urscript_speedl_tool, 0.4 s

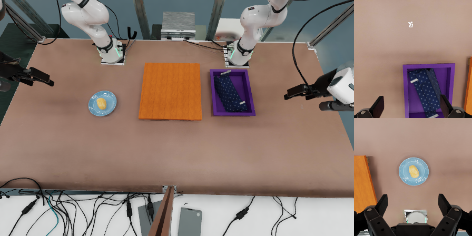R -556 496 315, 5 99 10, -100 4 6, 89. L 489 511 260, -5 99 13, -100 -5 0, 89. Camera 932, 0 95 32, 100 0 0

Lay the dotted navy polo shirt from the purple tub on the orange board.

speedl(in_tool([0.000, 0.000, 0.000, 0.00, 0.00, 0.00]), a=5) # right
rq_move(0) # right
speedl(in_tool([-0.054, 0.028, 0.046, 0.04, 0.01, -0.06]), a=5) # left
rq_move(22) # left
